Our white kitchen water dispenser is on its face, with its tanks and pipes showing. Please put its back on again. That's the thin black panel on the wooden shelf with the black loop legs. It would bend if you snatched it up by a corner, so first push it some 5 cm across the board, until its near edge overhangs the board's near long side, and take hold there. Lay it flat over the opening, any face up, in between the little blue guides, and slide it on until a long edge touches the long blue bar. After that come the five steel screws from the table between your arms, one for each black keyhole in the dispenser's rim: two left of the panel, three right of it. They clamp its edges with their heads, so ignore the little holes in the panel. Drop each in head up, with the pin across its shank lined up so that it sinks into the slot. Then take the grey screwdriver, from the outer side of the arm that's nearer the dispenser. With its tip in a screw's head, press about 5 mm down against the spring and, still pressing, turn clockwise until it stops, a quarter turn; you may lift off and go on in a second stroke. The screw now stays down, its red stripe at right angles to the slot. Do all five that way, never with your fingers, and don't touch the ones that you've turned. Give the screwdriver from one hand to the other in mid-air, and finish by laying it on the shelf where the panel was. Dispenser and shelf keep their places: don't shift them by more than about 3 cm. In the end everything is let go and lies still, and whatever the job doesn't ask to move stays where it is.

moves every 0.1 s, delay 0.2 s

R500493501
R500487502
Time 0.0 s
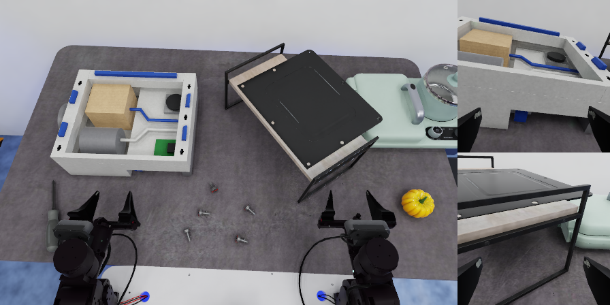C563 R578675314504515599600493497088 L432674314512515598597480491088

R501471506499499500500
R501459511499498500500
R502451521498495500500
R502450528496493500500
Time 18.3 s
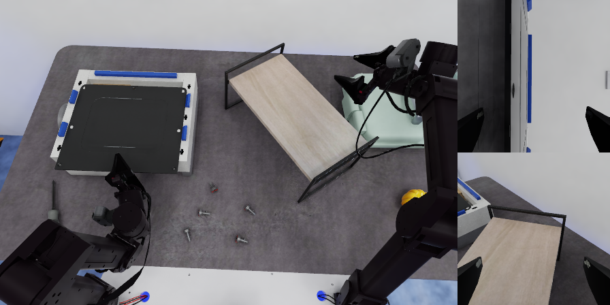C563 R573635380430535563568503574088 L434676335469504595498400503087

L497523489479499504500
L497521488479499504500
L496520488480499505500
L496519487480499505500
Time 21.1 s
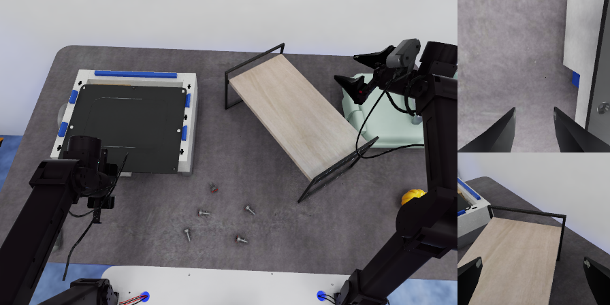C563 R573635380430535563568503573088 L428683319501597526504474597032

hold
hold
hold
hold
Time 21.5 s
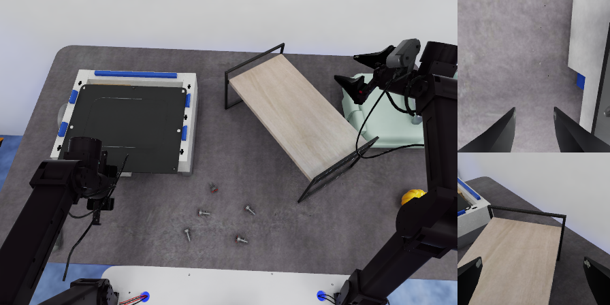C563 R573635380430535563568503573088 L428683318501597524504476597032

L500500503
L500500506
L500499507
L500498509
L500499509
L500499509
L501499509
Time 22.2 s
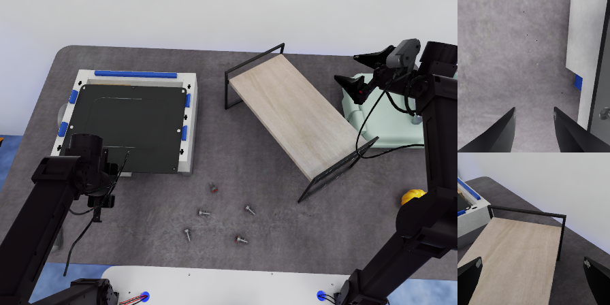C563 R573635380430535563568503573088 L428684320501597524504476597032

L501498510
L500499509
L500499509
L500499509
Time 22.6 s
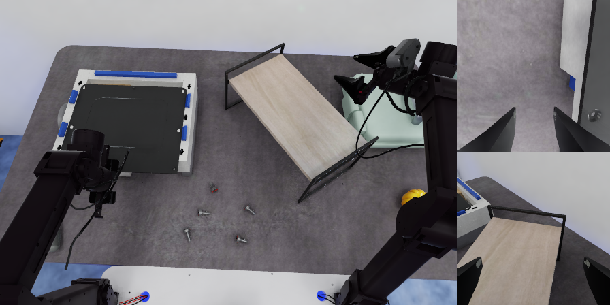C563 R573635380430535563568503573088 L428683323501597524504476597032

L500498509
L500499509
L500499510
L500499509
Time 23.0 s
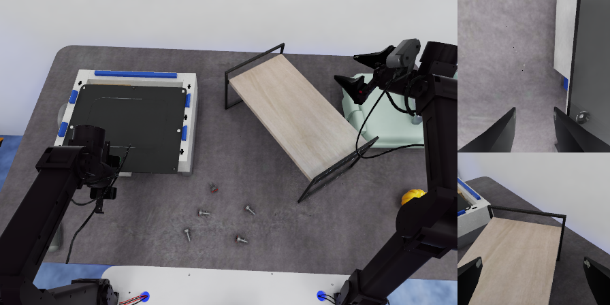C563 R573635380430535563568503573088 L428683325501597524504476597032

L500498510
L500498511
L500499510
L500499510
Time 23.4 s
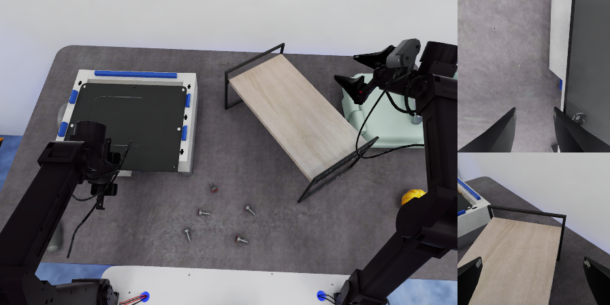C563 R573635380430535563568503573088 L428684327501597523504477597031

L500498512
L500498512
L500498511
L500499511
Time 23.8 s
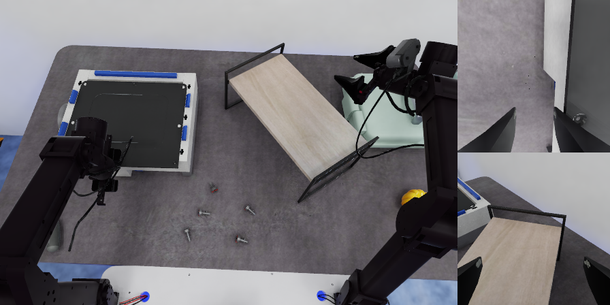C563 R573635380430535563568503573088 L429684330501597523504477597031

L500499511
L500498512
L501498512
L501499511
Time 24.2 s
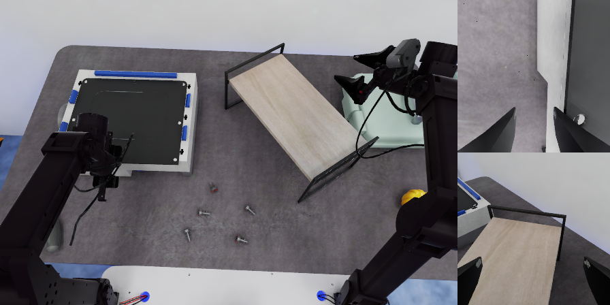C563 R573635380430535563568503573088 L429684332501597523504477597031

L500499511
L500499512
L500498512
L500500500500500500500
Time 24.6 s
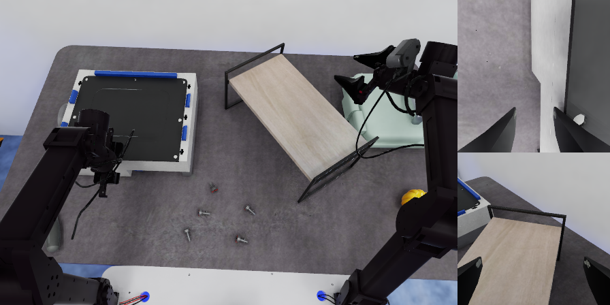C563 R573635380430535563568503573088 L429684334500598521504479598031

hold
hold
hold
hold
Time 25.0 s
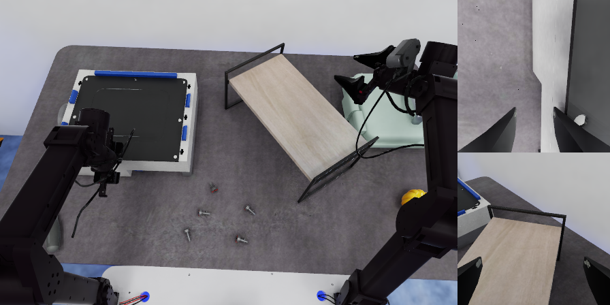C563 R573635380430535563568503573088 L429684334500598521504479598031

L501499498
L502498496
L512500489500501498500
L522503484500502497500
L540509479500504495500
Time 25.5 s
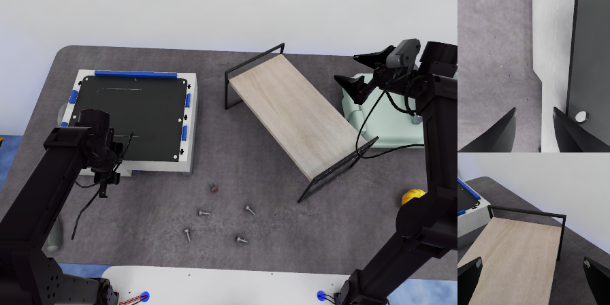C563 R573635380430535563568503573088 L430684332501598522504478598031

L552514477501505493500
L561518475501506491500
L564518476501505490500
L566519477500505489500
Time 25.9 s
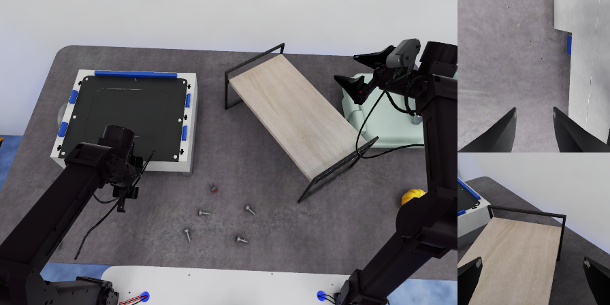C563 R573635380430535563568503573088 L448689323508597522511478597031

L566519477500505489500
L560517479499504490500
L554516480498504491500
L538511486498502493500
